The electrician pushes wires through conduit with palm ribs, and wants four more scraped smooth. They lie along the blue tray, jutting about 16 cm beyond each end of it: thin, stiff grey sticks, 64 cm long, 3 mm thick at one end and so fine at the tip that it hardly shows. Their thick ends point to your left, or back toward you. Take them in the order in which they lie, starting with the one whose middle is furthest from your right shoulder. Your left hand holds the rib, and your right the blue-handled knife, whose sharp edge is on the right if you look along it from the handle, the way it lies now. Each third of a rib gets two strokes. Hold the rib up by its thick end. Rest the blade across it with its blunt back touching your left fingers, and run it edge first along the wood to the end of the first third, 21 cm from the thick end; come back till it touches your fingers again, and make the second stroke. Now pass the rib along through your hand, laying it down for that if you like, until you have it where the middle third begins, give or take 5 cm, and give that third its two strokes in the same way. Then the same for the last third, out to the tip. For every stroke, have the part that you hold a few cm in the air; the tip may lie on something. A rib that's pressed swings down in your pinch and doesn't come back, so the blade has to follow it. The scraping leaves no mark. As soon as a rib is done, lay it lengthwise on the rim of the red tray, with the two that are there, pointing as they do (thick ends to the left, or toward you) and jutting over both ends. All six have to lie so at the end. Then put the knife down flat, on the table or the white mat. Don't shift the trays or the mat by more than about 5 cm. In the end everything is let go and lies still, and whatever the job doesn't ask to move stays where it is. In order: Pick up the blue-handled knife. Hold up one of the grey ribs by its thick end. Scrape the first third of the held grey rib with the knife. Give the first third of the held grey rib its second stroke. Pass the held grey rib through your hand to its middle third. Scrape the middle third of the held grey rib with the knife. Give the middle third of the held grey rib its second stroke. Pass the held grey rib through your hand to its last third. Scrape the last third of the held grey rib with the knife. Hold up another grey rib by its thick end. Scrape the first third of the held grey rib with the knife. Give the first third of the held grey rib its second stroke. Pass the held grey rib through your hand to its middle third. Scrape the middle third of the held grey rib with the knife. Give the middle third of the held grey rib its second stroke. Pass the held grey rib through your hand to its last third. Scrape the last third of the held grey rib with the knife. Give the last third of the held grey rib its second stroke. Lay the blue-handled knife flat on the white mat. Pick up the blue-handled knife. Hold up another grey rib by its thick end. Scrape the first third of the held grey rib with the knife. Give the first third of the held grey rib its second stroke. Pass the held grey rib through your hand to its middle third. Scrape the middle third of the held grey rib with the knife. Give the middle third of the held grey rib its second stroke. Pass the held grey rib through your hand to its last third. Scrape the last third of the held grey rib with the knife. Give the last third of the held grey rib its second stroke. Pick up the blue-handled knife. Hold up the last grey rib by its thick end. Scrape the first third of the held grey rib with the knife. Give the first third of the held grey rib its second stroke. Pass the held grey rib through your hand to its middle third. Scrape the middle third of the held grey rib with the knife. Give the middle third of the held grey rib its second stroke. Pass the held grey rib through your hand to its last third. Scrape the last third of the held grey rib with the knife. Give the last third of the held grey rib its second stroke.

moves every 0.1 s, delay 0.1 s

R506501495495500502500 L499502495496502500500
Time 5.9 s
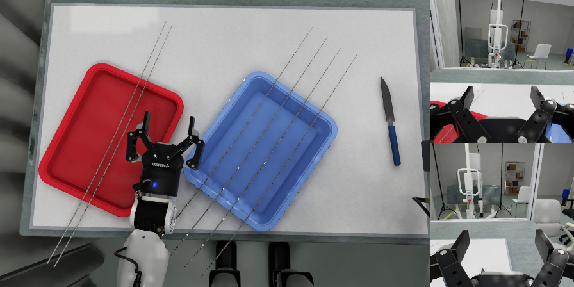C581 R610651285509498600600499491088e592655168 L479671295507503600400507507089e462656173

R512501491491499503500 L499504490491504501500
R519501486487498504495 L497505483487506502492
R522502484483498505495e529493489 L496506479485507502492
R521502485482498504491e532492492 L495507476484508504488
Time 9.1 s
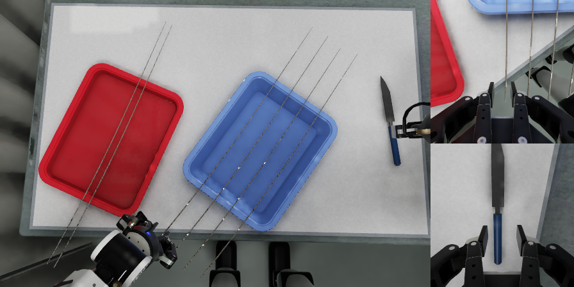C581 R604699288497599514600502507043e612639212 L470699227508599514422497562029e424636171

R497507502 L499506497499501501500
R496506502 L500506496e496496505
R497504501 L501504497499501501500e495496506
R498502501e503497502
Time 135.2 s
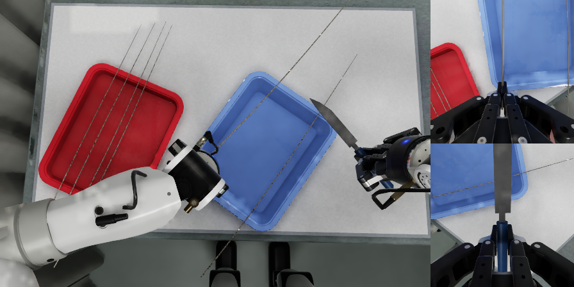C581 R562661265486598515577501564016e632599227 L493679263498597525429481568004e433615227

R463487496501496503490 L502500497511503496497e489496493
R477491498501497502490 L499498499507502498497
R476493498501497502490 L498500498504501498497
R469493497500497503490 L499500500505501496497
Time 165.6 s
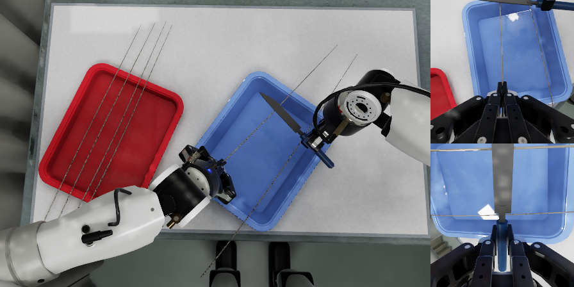C581 R545684276475594478566534567015e602612240 L504681263526590534430493571004e429620219

R509505510499501501490e491506500
R510505511e488506500
R507491506
R501474501
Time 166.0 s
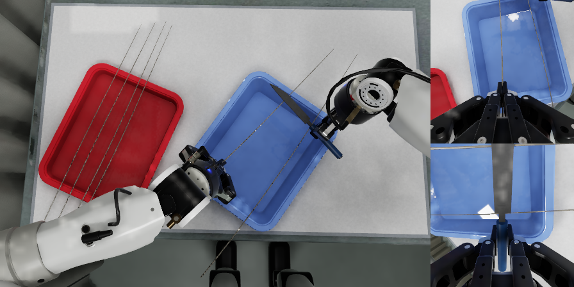C581 R550686281474594476566535566015e600613240 L504681263526590534430493571004e429620219

R500465499502503499490 L498504499502499498500
R500464497503505497490 L497508498503497497500
R499463495503504497490 L493512496502496497500
R496464492504506495490 L493517495504495495500
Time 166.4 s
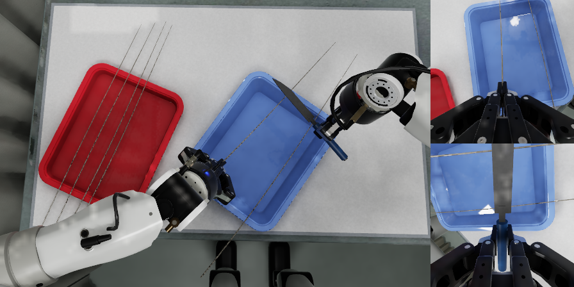C581 R549674279476595479570532564015e606608240 L504682264528588538429493570004e428622217

R494465489504508494490 L490523494506494494500
R494469488504508494490 L490525491504494495500
R493471487505510493490 L489529491503494496500
R491472483506511491490 L490533493504494496500
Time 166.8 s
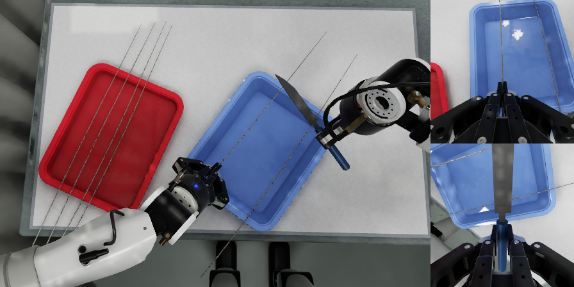C581 R545661274482597486580523556015e611602240 L502689263533582547423494564004e425625210

R494481488504507494490e499479506 L492527493502496498500
R494486490503505495490e496480506 L495525493500498499500
R495486490503507493490 L497526496501498499500
R495490493502504496490 L497527495
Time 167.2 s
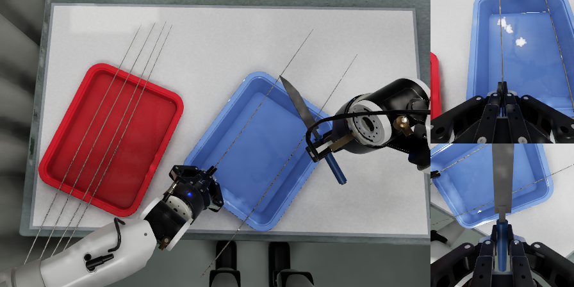C581 R542655269490599493588512547015e611595242 L500699262533578553419494559004e425629204

R499496499 L499523494
L499516497
Re501490501 L499512497
Re501490501 L500507498499499500514
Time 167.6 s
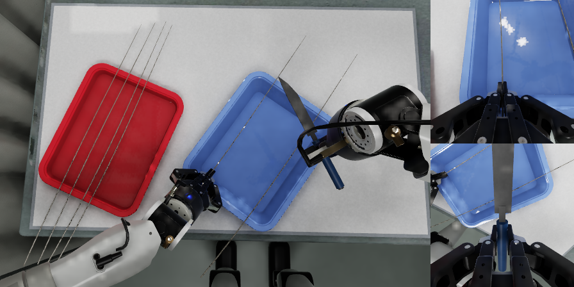C581 R541653268492599494589510545015e609593243 L499706261533578553419494558004e427632203

R502498502 L500504497499500500511
L499502498500500500507
L499502499
L498502498
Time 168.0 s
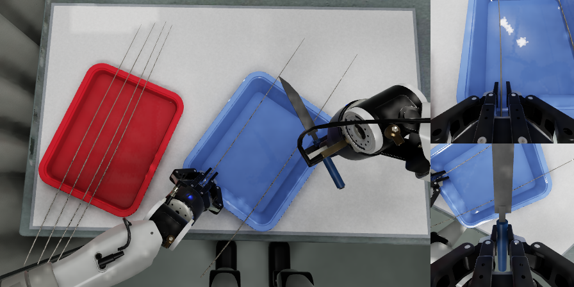C581 R541653268492600494589509545015e609592243 L500707261533578553419495558014e428633203

L498502498
L502490503498500502500
L505478509497500503500
L514475521495499503508
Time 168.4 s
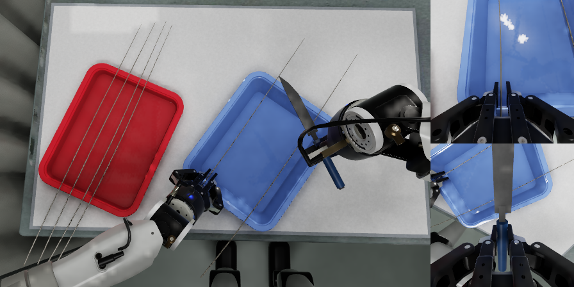C581 R541653268493600494589509545015e609591243 L500704261531581550419494558014e430632206

L518481529493499505508e521501528
L522483532494500504506e527502531
Re500493501 L523488532494499504500
Re500492501 L523493532492499506500
